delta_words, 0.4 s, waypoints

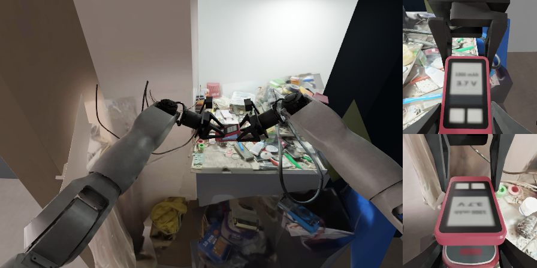R 138 428 595, -79 61 7, 8 -1 100, 52. L 72 415 600, 92 37 -7, -8 1 -100, 51. Base. Camera 574, 0 58 81, 100 0 0

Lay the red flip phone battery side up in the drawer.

R left 6 down 4 away 3 tipright 6 close 10 L left 3 down 16 away 2 tipleft 6 close 11 B499500500
